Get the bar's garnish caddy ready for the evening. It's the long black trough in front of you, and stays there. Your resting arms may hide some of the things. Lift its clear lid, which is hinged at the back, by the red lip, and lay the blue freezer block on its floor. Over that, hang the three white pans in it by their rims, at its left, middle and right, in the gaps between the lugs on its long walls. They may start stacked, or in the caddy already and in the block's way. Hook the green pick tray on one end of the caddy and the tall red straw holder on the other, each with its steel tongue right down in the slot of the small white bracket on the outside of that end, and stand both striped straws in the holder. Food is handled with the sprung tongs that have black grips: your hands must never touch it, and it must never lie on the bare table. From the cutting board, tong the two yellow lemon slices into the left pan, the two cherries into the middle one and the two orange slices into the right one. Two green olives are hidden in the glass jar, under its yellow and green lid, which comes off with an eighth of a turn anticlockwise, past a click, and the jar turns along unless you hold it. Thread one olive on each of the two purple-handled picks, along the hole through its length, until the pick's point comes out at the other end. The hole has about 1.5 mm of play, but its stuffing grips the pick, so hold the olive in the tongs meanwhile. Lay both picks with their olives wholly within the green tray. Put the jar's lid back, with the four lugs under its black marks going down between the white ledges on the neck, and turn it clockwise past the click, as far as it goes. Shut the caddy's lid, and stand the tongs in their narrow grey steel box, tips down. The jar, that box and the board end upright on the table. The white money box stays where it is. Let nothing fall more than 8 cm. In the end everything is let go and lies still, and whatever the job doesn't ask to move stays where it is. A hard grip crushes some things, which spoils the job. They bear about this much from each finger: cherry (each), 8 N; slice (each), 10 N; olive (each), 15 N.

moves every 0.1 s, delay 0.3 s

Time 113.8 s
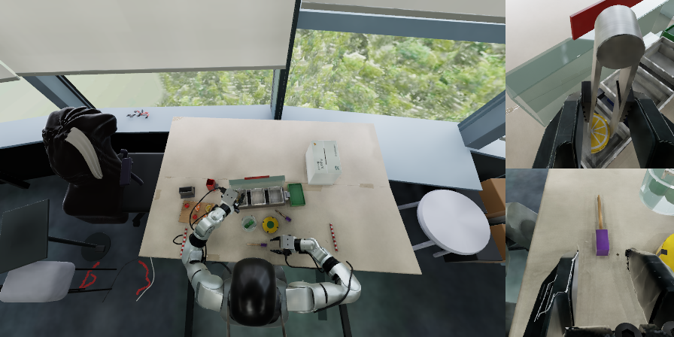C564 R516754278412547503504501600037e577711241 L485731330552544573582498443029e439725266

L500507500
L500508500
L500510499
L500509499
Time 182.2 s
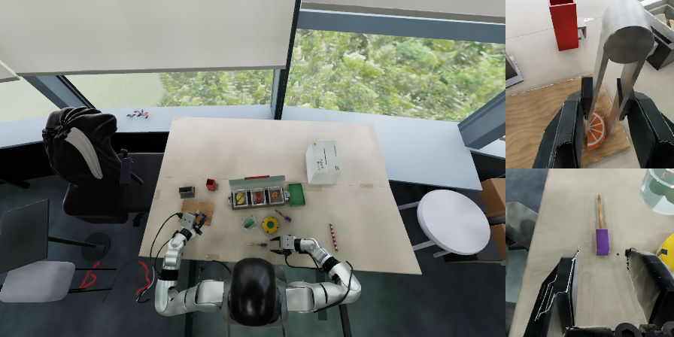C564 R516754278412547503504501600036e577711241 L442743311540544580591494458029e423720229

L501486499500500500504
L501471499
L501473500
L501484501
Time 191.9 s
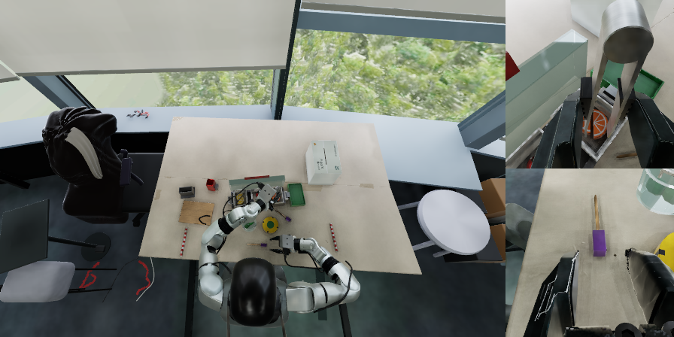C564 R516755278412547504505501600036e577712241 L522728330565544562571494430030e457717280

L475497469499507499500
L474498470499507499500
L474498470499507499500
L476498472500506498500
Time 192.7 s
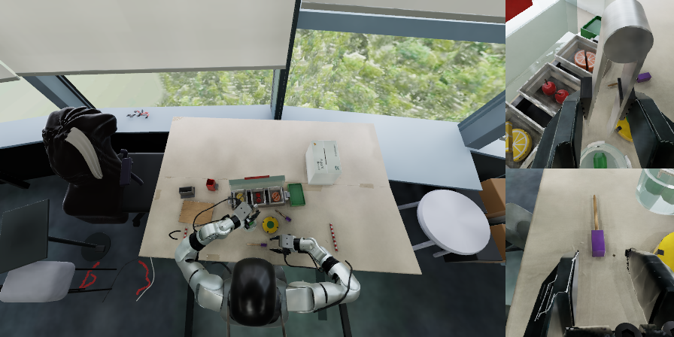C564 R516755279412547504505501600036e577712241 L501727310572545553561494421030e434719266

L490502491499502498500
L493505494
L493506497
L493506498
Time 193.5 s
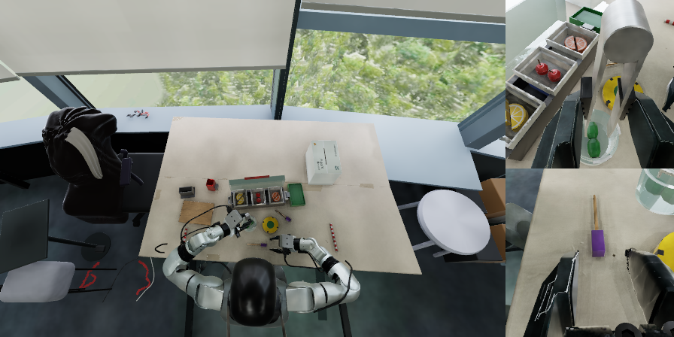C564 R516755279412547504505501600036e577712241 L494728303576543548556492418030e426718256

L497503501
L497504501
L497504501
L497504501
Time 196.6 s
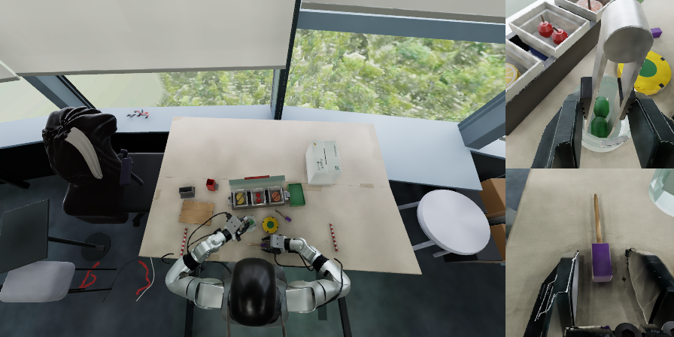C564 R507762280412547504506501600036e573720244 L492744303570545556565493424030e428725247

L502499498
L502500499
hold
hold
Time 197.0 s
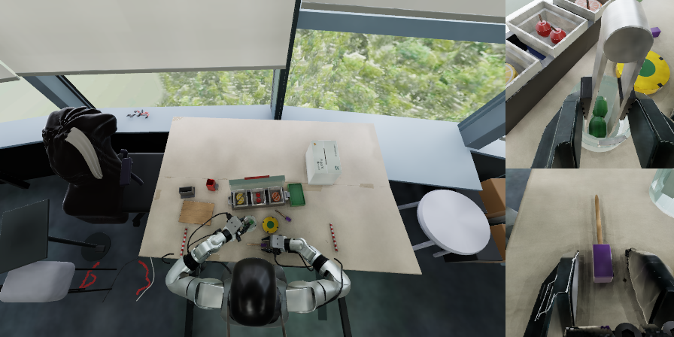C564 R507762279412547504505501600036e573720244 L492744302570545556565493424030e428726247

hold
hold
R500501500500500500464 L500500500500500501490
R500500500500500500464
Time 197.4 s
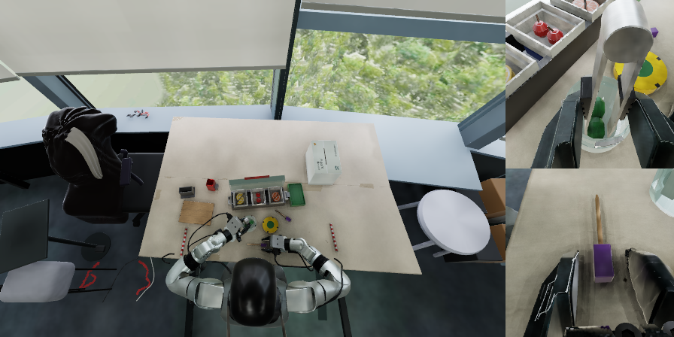C564 R507762279412547504505501600036e573720244 L492744302570545555564493424030e428726247

R500500500500500500478 L500500499500500500490
R500500500500500500488 L499500500500500500490
R500500500500500500488 L500500500500500500490
R500500500500500500488
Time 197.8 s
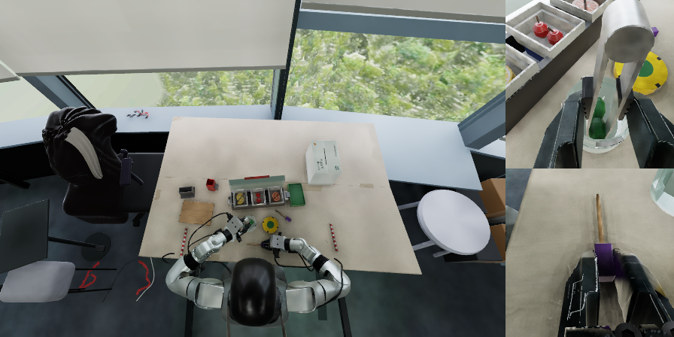C564 R507762279412547504505501600013e573720244 L493744302570545555564494424028e428726247

R500490500 L499487500
R500480501 L499473500500502500490
R511468511 L501464499500504500490
R521461522500502502490 L501464498499505499490
R525464528500502502490 L501476498498507499490
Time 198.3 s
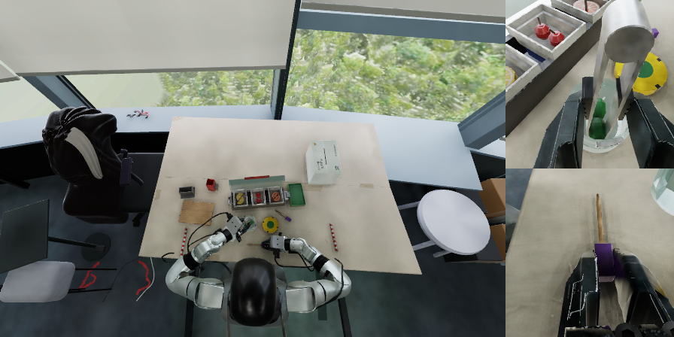C564 R508761279413548504505501600013e573719244 L492742302570545555564494424028e428725248

R522468530500502503490 L501486499498509499490
R519474529500502503490 L500492501499509500490
R515481530 L499496502500510500490
R510487529 L499498503500510500490
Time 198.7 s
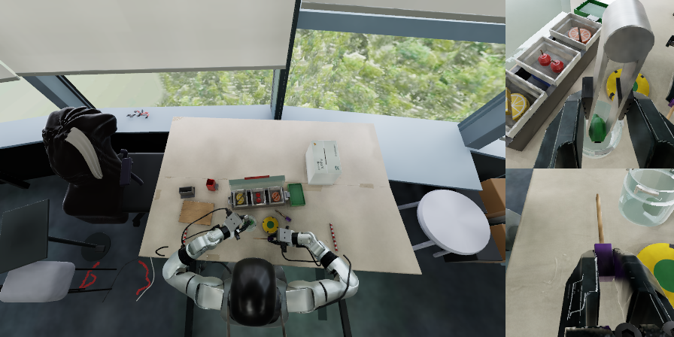C564 R515750285413549505506501600013e576712245 L493731302574544550558494419028e426719254

R507491528 L499500504500510500490
R505494521 L499499504500507500490
R499496513 L499500504500507500490
R493498507 L500499504500508500490
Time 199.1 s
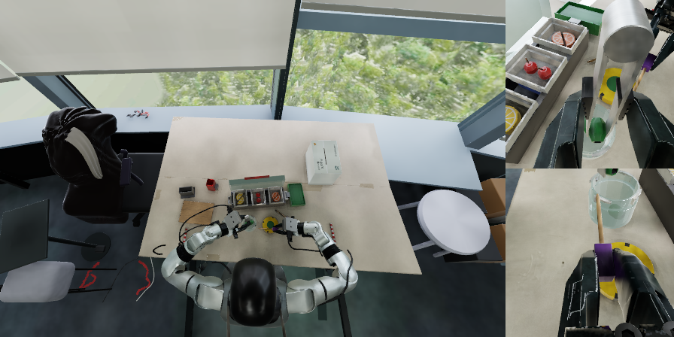C564 R520745294412548505507501600013e575710249 L494729301581545538546493411028e426717255

R490498504 L499499505501508500490
R490497504 L498500504501506500490
R491496504 L498500504501505500490
R494496504 L500498504501510500490
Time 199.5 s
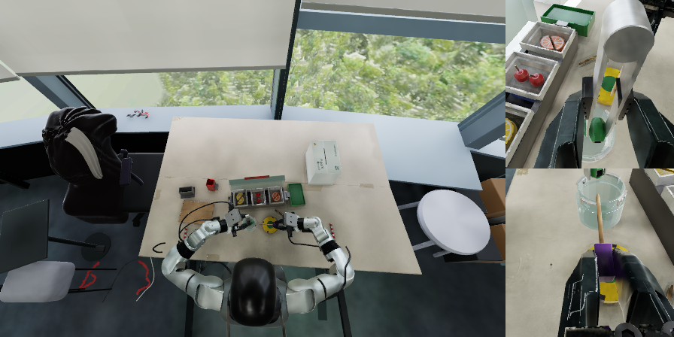C564 R519745298412547505507503600013e574712252 L495729301585545529536493407028e426716257

R497496503 L501498504501515500490
R499496503 L501499504500518500490
R499496503 L501501503500519500490
R499496504 L500501503500519500490
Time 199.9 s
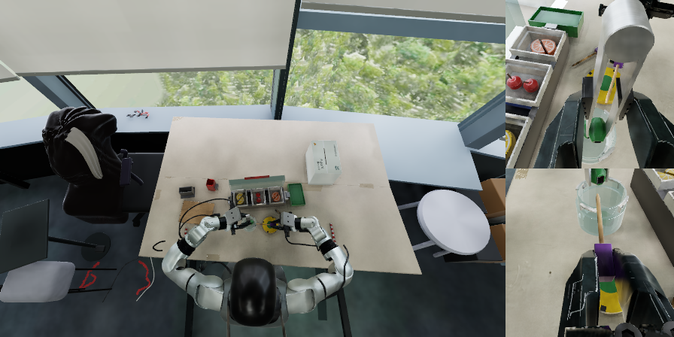C564 R517745298412547505507503600013e573712253 L495729301588544519525493403028e427715259

R499496504 L500501503500519500490
R499496503 L499501503500512500490
R500498502 L498501503500505500490
R500498502 L498499502
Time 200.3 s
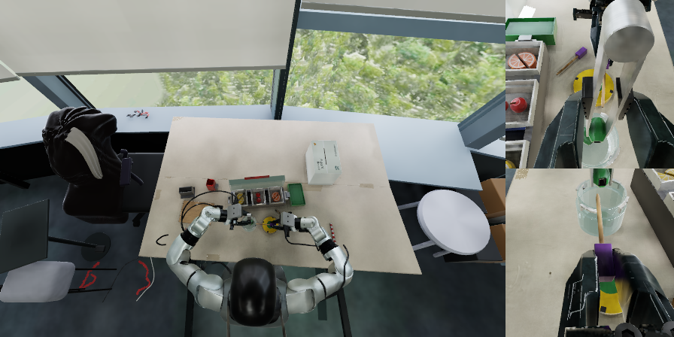C564 R517745298412547505507503600013e573712253 L496729301590544497500493400028e430714265

L499497503
L500497503
L500496503
L500497502
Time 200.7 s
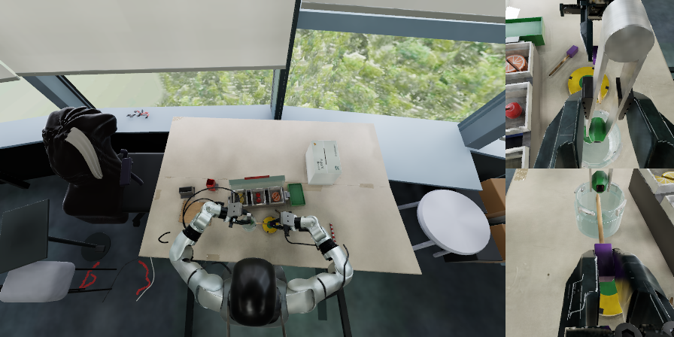C564 R516744299412547505507502600013e573712253 L496730302589545490492492401028e432713267

L500498502
L500498501
hold
hold
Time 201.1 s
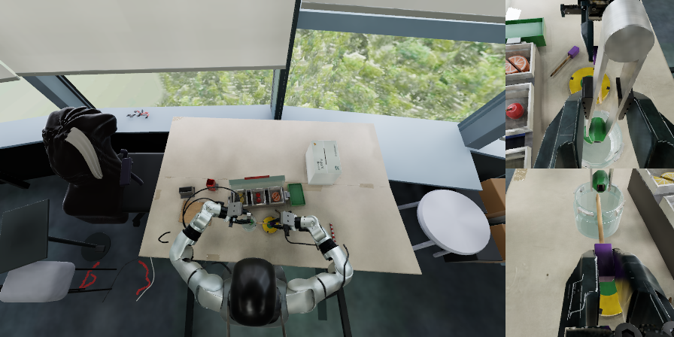C564 R517744299412547506507502600013e573712254 L496729302589544490492493401028e432713267

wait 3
R498501502
R495501503
R494502504
R494504504
R496503503
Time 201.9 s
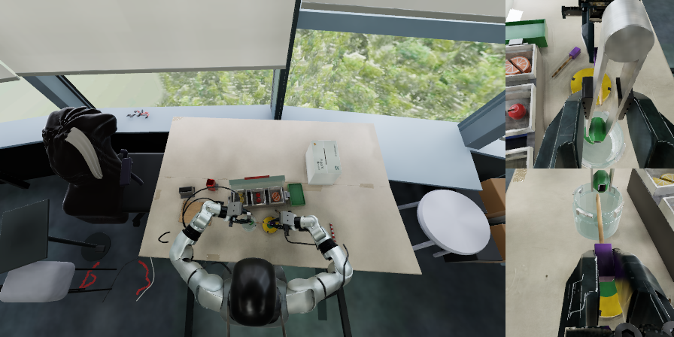C564 R516744299412547506507501600013e573712254 L496729302589544490493493401028e432713267

R497502501
R498502499
R498502499
R498501498
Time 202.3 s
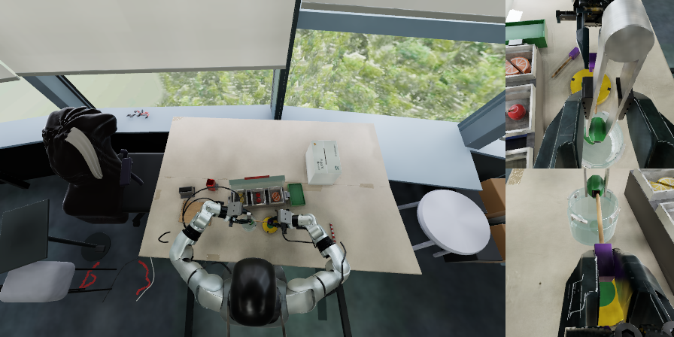C564 R514744301412547506507501600013e572713256 L496729302589544490492493401028e432713267

R498501498
R499501498
R499501498
R498500499
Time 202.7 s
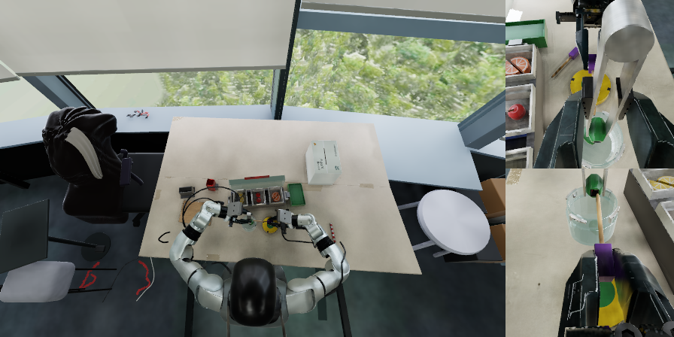C564 R514744301412547506508502600013e572713256 L496729302589544490493493401028e432713267

R497500499
R496500500
R495500500
R494500500
R494500500
R496500500
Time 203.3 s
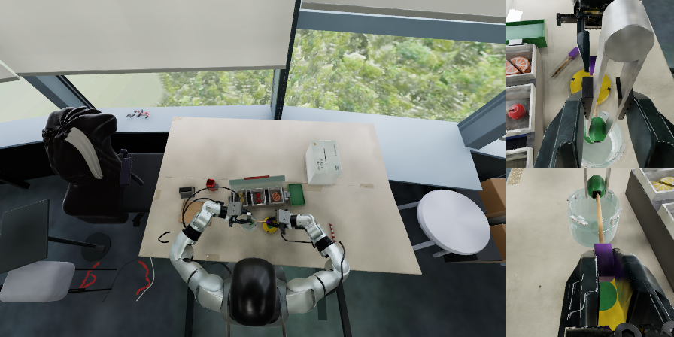C564 R513744301412547506507502600013e571713256 L496729302589544490493493401028e432713267

R498500500
hold
hold
R497500500
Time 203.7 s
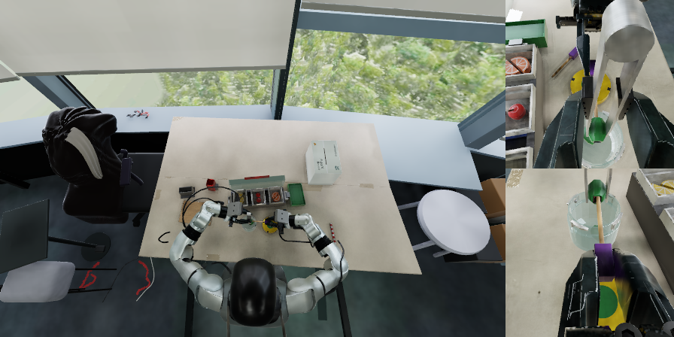C564 R511744301412547506507502600013e571714257 L496729302589544490493493401028e432713267

R495500500
R494500500
R494500500
R490500500
R488500501
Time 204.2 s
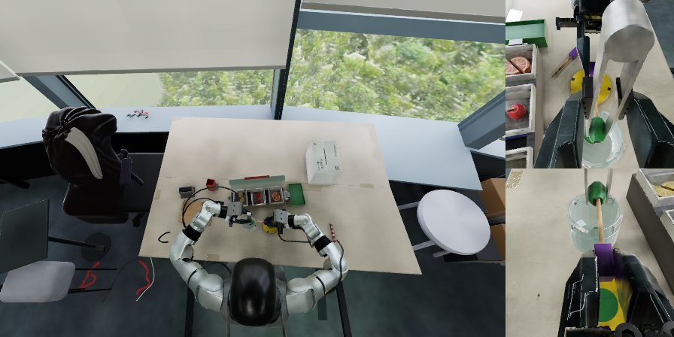C564 R510744301412547506507502600013e570714257 L496729302589544490493493401028e432713267

R491500500
R492500500
R492500500
R491500500
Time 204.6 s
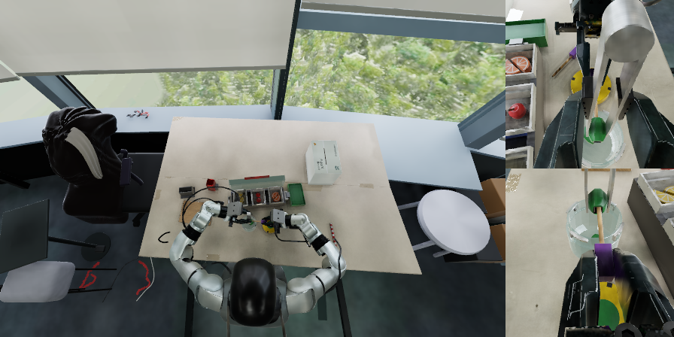C564 R507744301412547506507502600013e569715259 L496729302589544491493493400028e432713267

R491500501
R491500501
R491500501
R494500500
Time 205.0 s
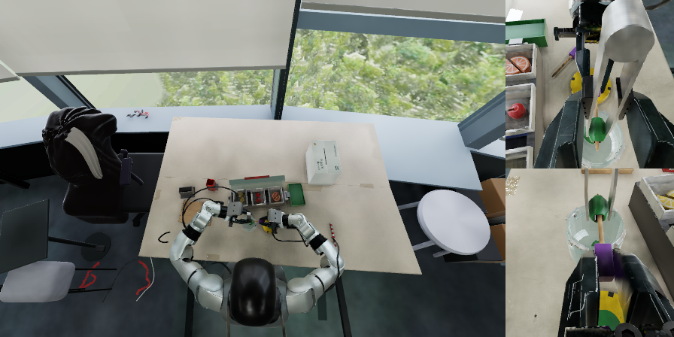C564 R504745301412547506507502600013e568715260 L496729302589544490493493401028e432713267

R496499500
hold
hold
hold
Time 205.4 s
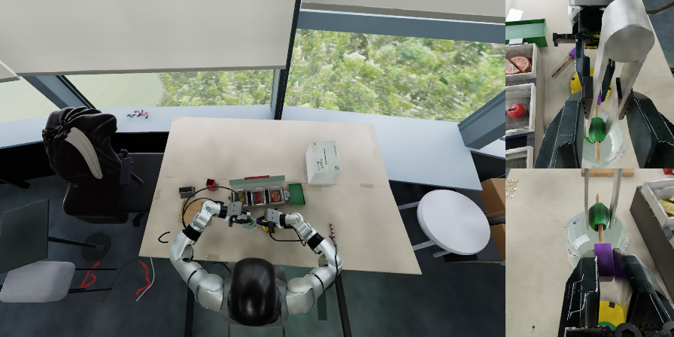C564 R502745302412547506507502600013e567716261 L496729302589544490493493400028e432713267

L500500500500500500509
hold
hold
hold
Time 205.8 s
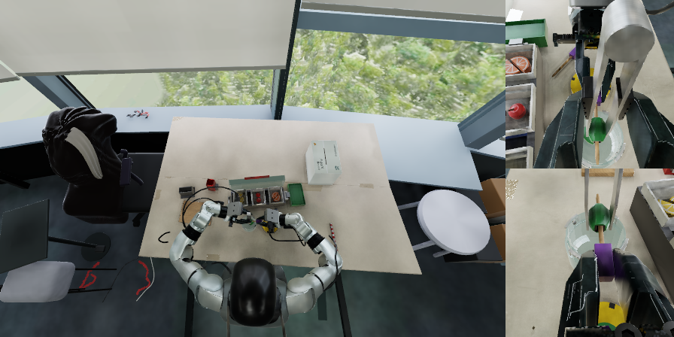C564 R502745302412547506508502600013e567716261 L496729302589544490493493401028e432713267

hold
L500494500
L500487500
L499483500
L498483501
L499489500
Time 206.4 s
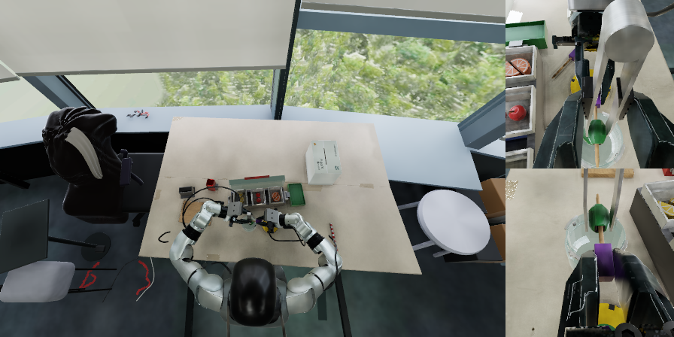C564 R501744302412547506507502600013e567716261 L496728302589544490492494401028e432713268

L499496500
hold
hold
hold
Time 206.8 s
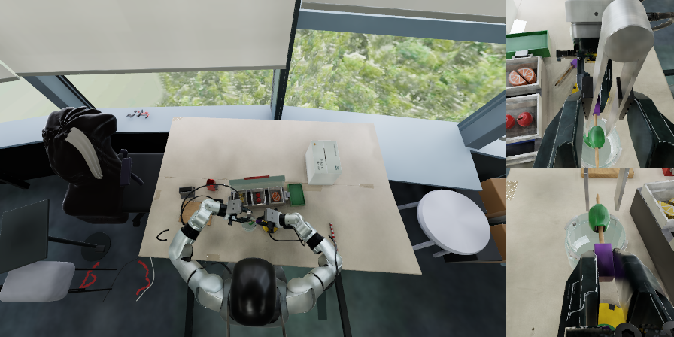C564 R501744302412547506507502600013e567716261 L496722302589544490492494401028e432710269

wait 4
R509498507499508500490 L500501501500492500500
R517496513499516499490 L501502503500485500500
R523495517497522499490 L502502502500482500500
R524494518497522500490 L503501503500482499500
R524494518497522500490 L502501503500481499500
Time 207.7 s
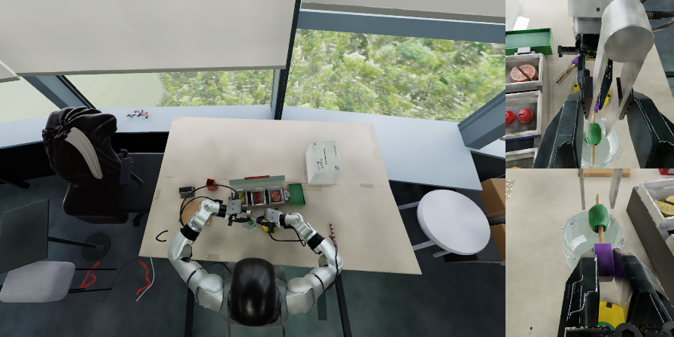C564 R503744303413548510512501599013e568715260 L496723303590544495498493400028e431710268

R525495518497523500490 L502501503500480500500
R525496517497523500490 L501501503501480500500
R525496517497523500490 L501502503501481500500
R526497517497522500490 L501502503500481499500
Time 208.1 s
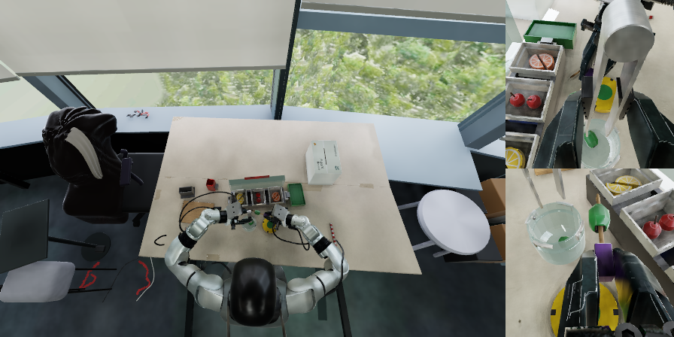C564 R511743309419549531538503593013e571713256 L497724304588544516522492403028e429713264

R526498516497522500490 L501502503500481499500
R527499516497523500490 L501503502500481500500
R527499515497523500490 L501505502500481500500
R528499515497523500490 L500511501499486500500
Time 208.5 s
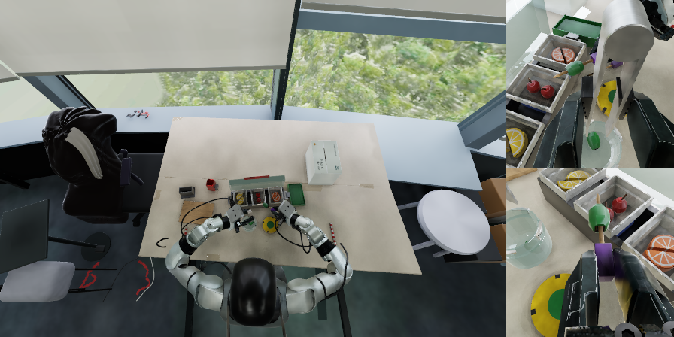C564 R519741315430551550561505579013e573712254 L497725305582543537544493411028e429716261

R529500515497523500490 L500518500499490500500
R529501515497523500490 L500514501500495500500e506514494
R528503515497523500490 L501506501
R528505515497523500490 L500502501
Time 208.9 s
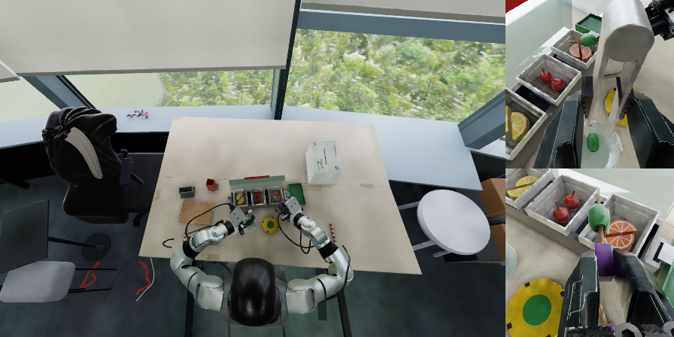C564 R528741320446552566580507560013e574713252 L497727306573543553561492421028e431721261

R528506514497522499490 L499502500
R520504510497515499490 L500503500
R518504509498513500490e494509503 L500503500
R518504508498513500490e494509503 L501502500
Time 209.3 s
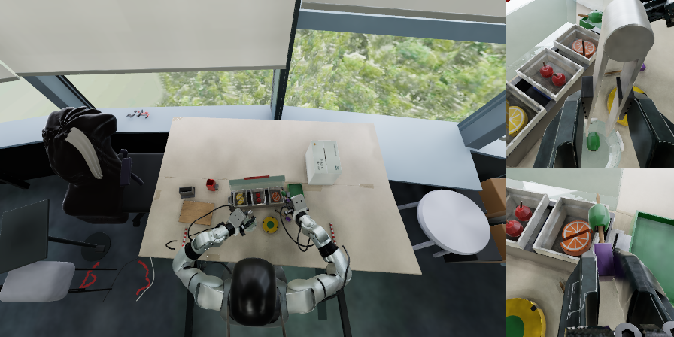C564 R536741325465554577593507537013e573714253 L497729306572543555564492423028e432724259

R519505508498514499490 L501502499
R518504506498511498490
R510505504499507499490
R508507503499504500490
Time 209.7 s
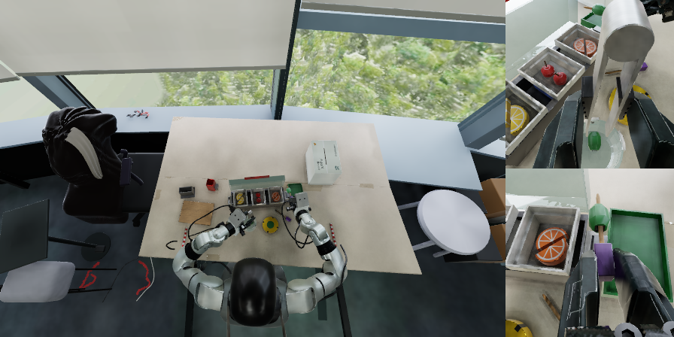C564 R541742328478555580597509521013e571717254 L497729306571543555564492424028e432724259

R506508503500504500490
R507509502499504499490
R507510501499504499490
R508510501499503498490
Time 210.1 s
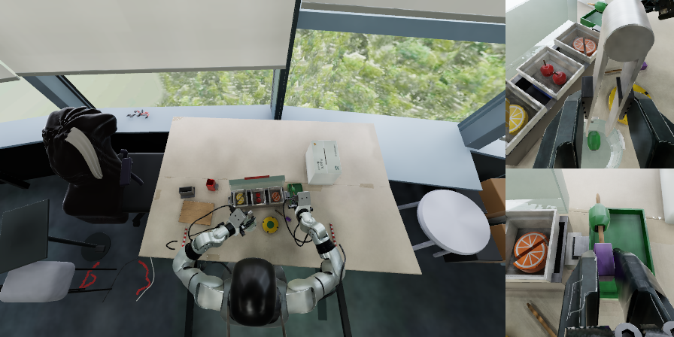C564 R544744330484556581599509513013e570718254 L497730306571543555564492423028e432724259

R506507501
R504505500
R503504499
R503503499
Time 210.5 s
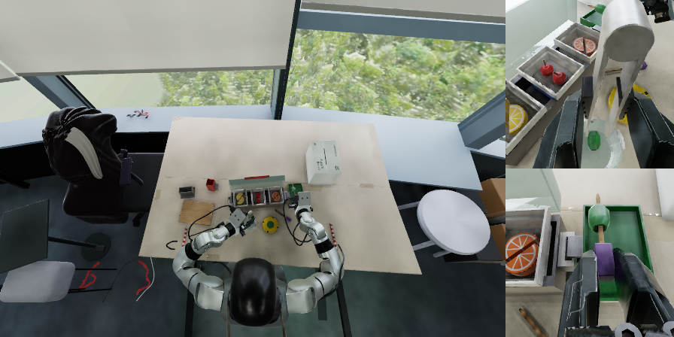C564 R546746330487556582599509510013e569719255 L497730306571543555564492423028e432724259

R503503499
R503503499
R503502499
R502502499
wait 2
